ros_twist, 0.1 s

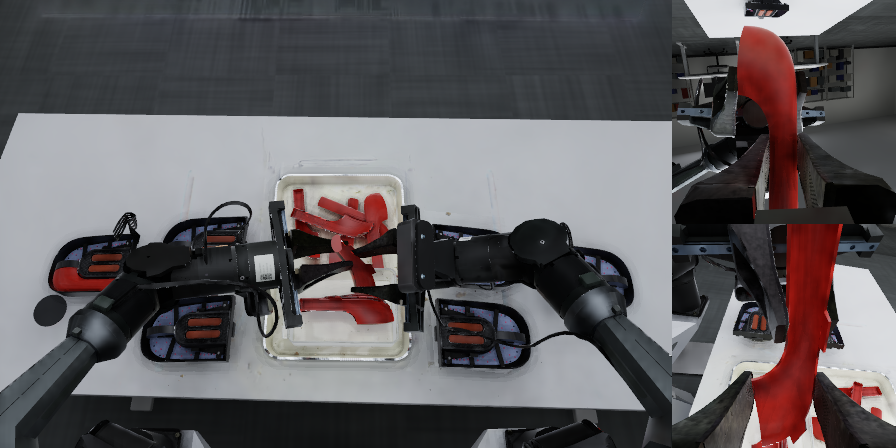R 222 -28 249, 9 88 -46, 99 -2 16, 44. L 226 3 292, 19 -96 -19, 98 17 9, 20. Camera 1 -2 856, 43 1 -90, 0 -100 -2

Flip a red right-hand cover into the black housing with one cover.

right_twist: {linear: {x: 0.000, y: 0.000, z: 0.000}, angular: {x: 0.01, y: 0.01, z: 0.02}}
right_gripper: {position: 0.065}
left_twist: {linear: {x: 0.002, y: 0.000, z: 0.004}, angular: {x: -0.01, y: -0.02, z: 0.01}}
left_gripper: {position: 0.000}
